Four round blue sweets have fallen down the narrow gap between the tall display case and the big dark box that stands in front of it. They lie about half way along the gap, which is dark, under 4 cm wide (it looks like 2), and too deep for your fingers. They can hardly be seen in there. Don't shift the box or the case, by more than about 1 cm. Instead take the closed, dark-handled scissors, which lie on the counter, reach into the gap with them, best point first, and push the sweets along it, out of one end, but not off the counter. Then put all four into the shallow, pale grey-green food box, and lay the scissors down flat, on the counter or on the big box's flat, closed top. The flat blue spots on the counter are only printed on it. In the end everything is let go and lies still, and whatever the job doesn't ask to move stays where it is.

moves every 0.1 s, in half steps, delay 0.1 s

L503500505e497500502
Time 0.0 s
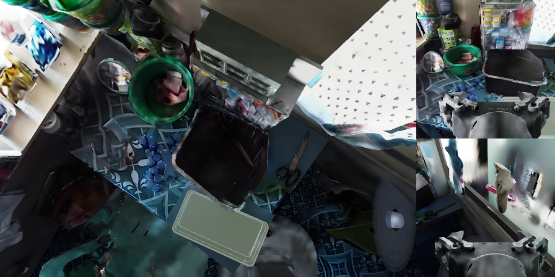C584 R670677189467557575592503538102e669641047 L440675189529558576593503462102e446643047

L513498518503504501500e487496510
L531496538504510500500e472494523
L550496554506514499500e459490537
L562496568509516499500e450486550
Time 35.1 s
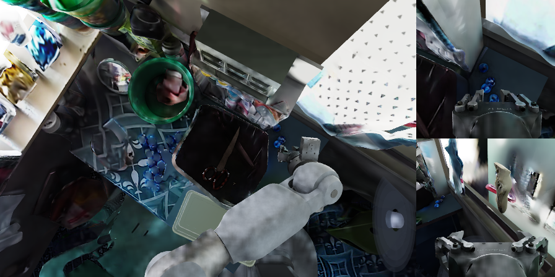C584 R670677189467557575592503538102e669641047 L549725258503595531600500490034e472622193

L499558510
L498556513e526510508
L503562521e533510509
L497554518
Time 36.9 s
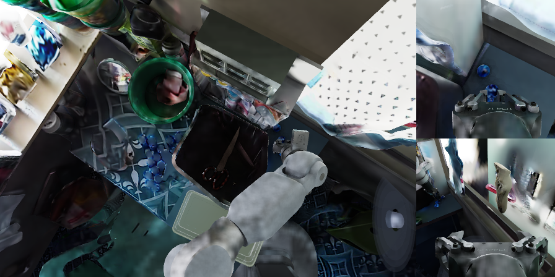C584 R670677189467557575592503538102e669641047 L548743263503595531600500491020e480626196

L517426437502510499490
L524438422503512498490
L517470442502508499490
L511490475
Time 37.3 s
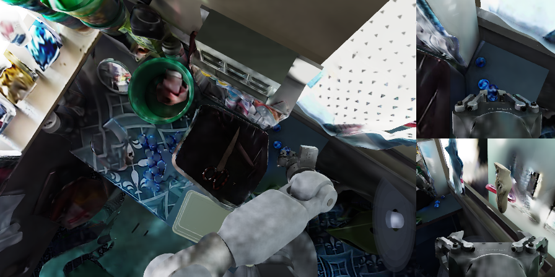C584 R670677189467557575592503538102e669641047 L550730252505594533599500486020e473618193

hold
hold
hold
L491496473497502499490
L481496444496504500490
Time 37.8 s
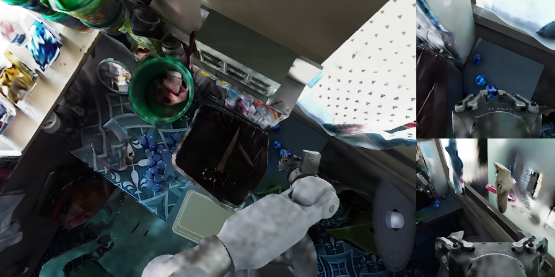C584 R670677189467557575592503538102e669641047 L550729250505595532599500485020e472617193

L477496428494506501490
L487500445494506501490
L484500449494504501490e470508487
L478498439494504501490e462510483
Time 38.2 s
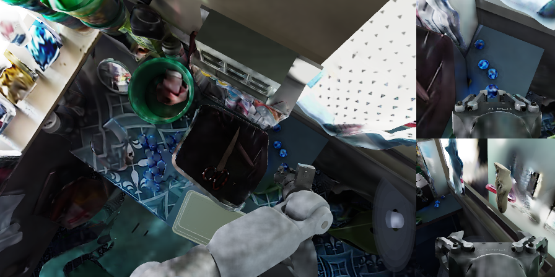C584 R670677189467557575592503538102e669641047 L546728239505596529598500482020e465615190

L478500425494506501490
L491498448496506500490
L484498452
L473498442496504500490
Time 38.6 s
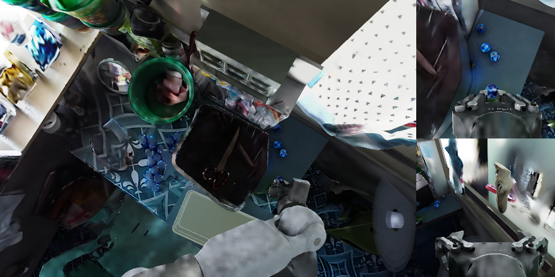C584 R670677189467557575592503538102e669641047 L543728228506596526598500480020e459616187

L467502427494506501490
L481500451497504502490
L476502451497504502490
L470500444e461508472
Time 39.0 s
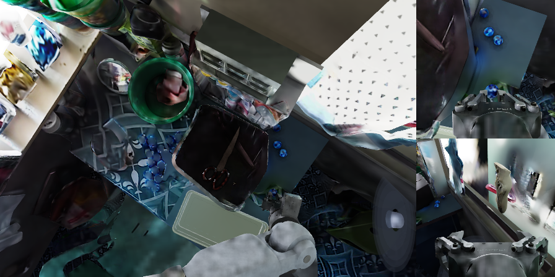C584 R670677189467557575592503538102e669641047 L537727217505597523597500478020e452615182

L461502432496504500490e451508464
L480502449
L476502454
L466500446498504501490
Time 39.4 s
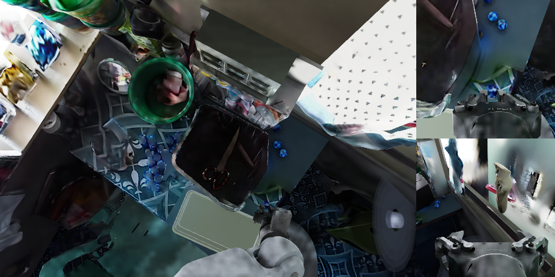C584 R670677189467557575592503538102e669641047 L531728207506597521597500476020e445616177

L458502432
L476502454
L476510454496502500490
L467516450
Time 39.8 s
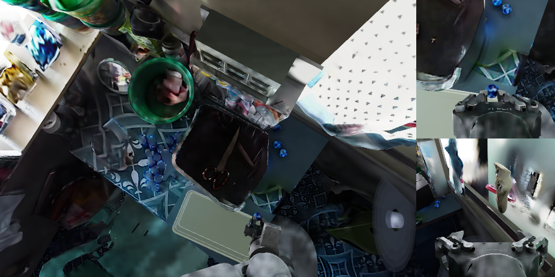C584 R670677189467557575592503538102e669641047 L524728198505598520597500475020e438616170

L460522435496504500490
L480514454
L488534472
L491558484
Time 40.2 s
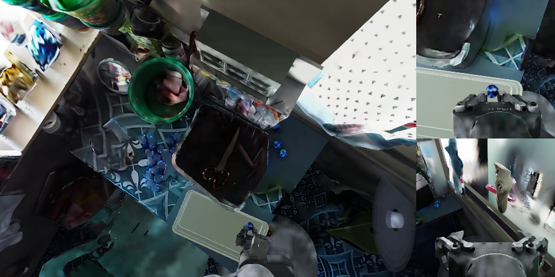C584 R670677189467557575592503538102e669641047 L518731189506598519596500473020e433618164

L483576478
L488550486e515500519
L495534491e521488525
L498528501
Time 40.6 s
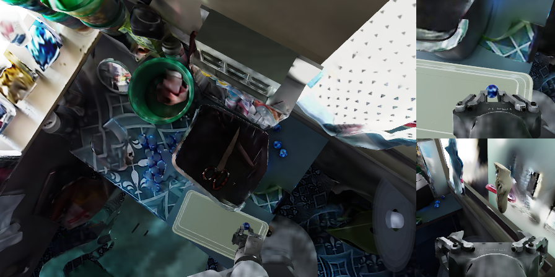C584 R670677189467557575592503538102e669641047 L516742186506598518596499473020e434621166

L497524499
L499514498
L502506499500500500514e512490514
L502504499500500500515e511490512
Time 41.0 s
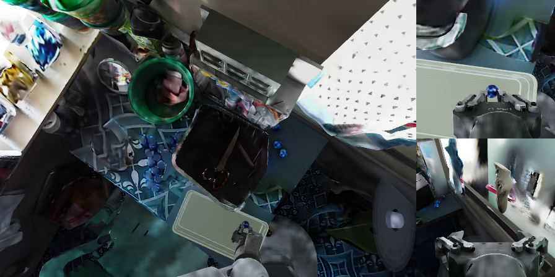C584 R670677189467557575592503538102e669641047 L516746186506598519596500473021e436621168

L500502500498500501512
hold
hold
hold
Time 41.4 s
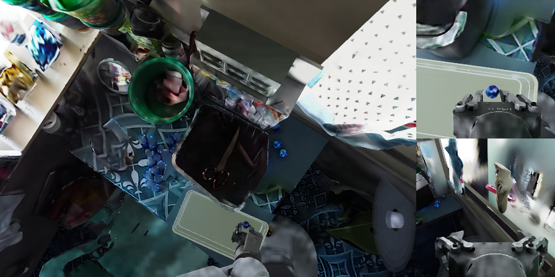C584 R670677189467557575592503538102e669641047 L516746186505598518596500474033e437619169

hold
L502480499
L501462497
L510426510
L521400520
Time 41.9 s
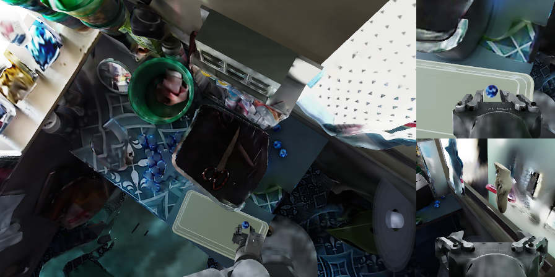C584 R670677189467557575592503538102e669641047 L516741186505598517596500474033e437617169

L533420545505500501500
L536456555506498503500
L537472560505496504500
L521482544505496501500
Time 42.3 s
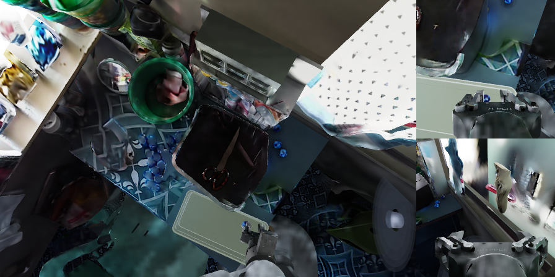C584 R670677189467557575592503538102e669641047 L523728194503598519597502474033e440610171

L522488545505496501500
L530490552502494503500
L539486568505494504500
L523492547504496502500
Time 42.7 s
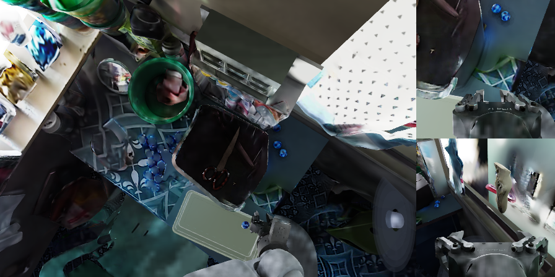C584 R670677189467557575592503538102e669641047 L529725203501598521597504477033e447608177

L522492545504496502500e521518520
L528492553503494505500e531524526
L540488565505494504500
L523492544
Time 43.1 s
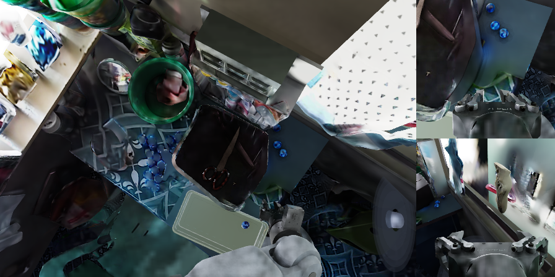C584 R670677189467557575592503538102e669641047 L535723214498597524598507480033e454610183

L520492546504496502500
L523492556503496505500e531520521
L531488570505494504500e540524525
L520494546503494501500
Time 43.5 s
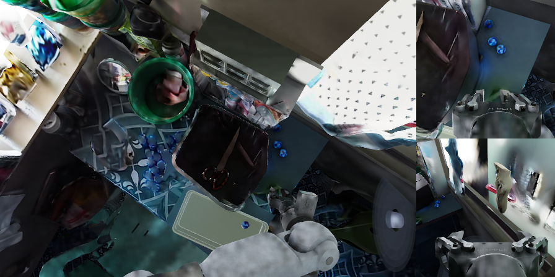C584 R670677189467557575592503538102e669641047 L540721224495596527598510482033e462612188

L517494546504496502500
L519494556503494505500
L524490565505494504500
L513492550505494504500
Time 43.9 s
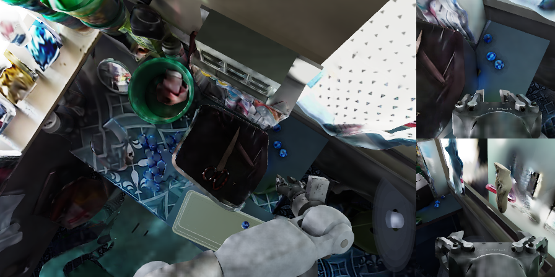C584 R670677189467557575592503538102e669641047 L545720235492595529598512485033e469613191

L510496541502496503500e522516510
L511496535502496503500e522518510
L511496535
L510496529
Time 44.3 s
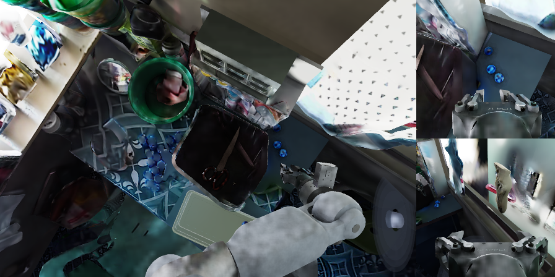C584 R670677189467557575592503538102e669641047 L547718243489595531598515488033e474615194

L507498524501498502500
L506498518
L504498511501498502500
L502498511
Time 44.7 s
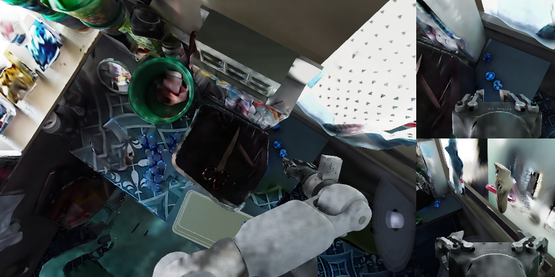C584 R670677189467557575592503538102e669641047 L549718247488594532598516489033e478615195

L505500509
L503500510
L503500510500498500500
L504500507
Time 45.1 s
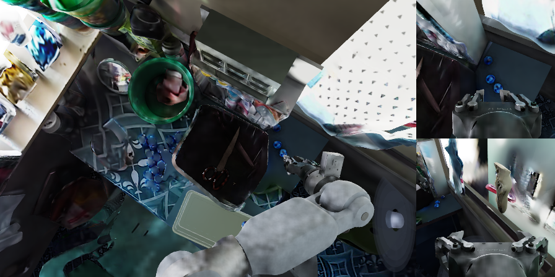C584 R670677189467557575592503538102e669641047 L549718249487594532598517490033e479615195

L504500502
hold
hold
hold
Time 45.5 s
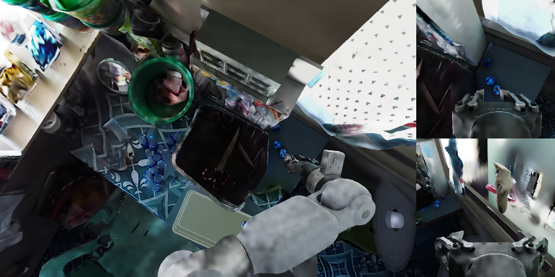C584 R670677189467557575592503538102e669641047 L549717250487594532598517490033e480616195

L497530506505496501500
L490558515512490500500
L488558507507492500500
L487554510507492500500
L490558519513490499500
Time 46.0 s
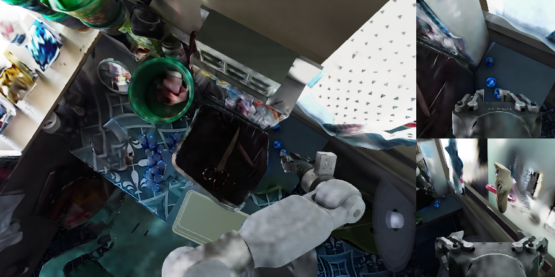C584 R670677189467557575592503538102e669641047 L548726253485592537598517496033e481621196

L488556507508492502500
L488554511505494501500
L490556527507494500500
L484554516503496501500
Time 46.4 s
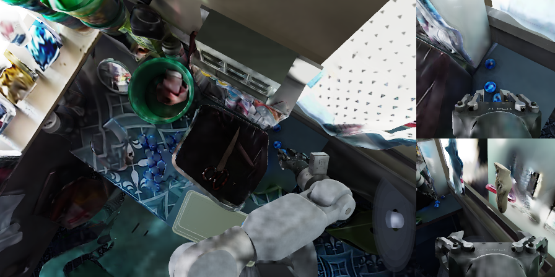C584 R670677189467557575592503538102e669641047 L547737256484589542599517502033e483627197

L487540514
L489532520e515504503
L489528513e515498503
L491514512
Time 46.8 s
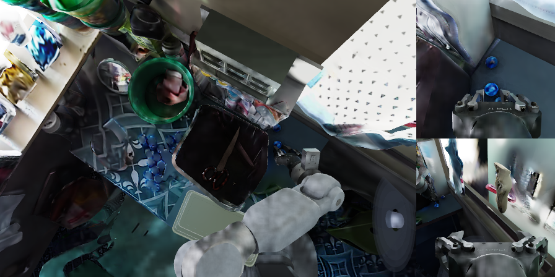C584 R670677189467557575592503538102e669641047 L545746258483589542599517503033e486631197

L496504509503498501477
L498502504503498501477
L497502499500500500483
L497502499500500500490
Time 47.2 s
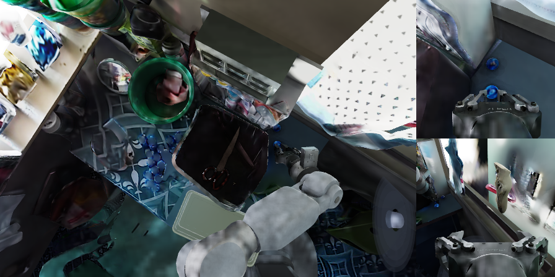C584 R670677189467557575592503538102e669641047 L545746260483589543598517504021e487631197

L497502499500500500490
L497502499500500500490
L499484491
L503468485
L508440474499504498490
L513422462498506497490
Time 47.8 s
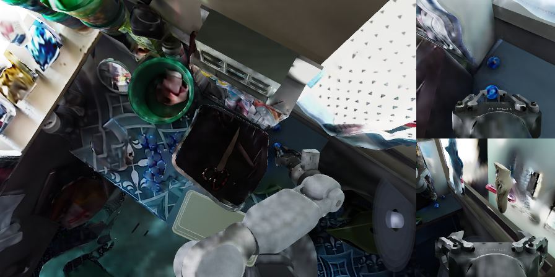C584 R670677189467557575592503538102e669641047 L545743257483589543598517504021e485628197

L515424443499512494490
L517438426497518490490
L508468447496512493490
L508486482498506497490
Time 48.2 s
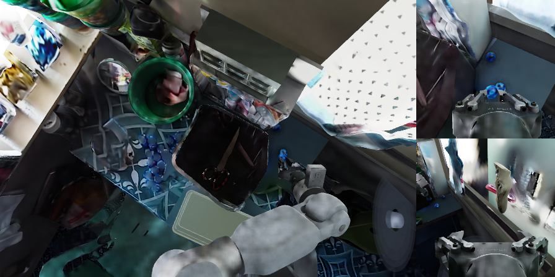C584 R670677189467557575592503538102e669641047 L546730247490590542599513496021e476620195

L505496497
L503496501
L503496501
L504496502
L501496502
hold
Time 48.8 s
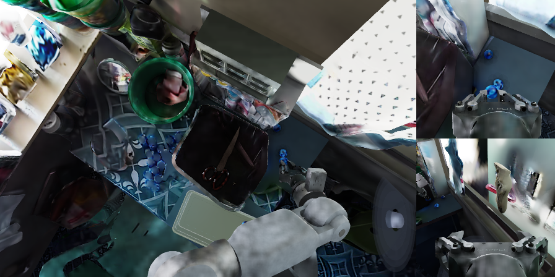C584 R670677189467557575592503538102e669641047 L547729245491590542599512495021e475619194

hold
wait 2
L493498472496502500490
L483498443492506498490
L477498428491508496490
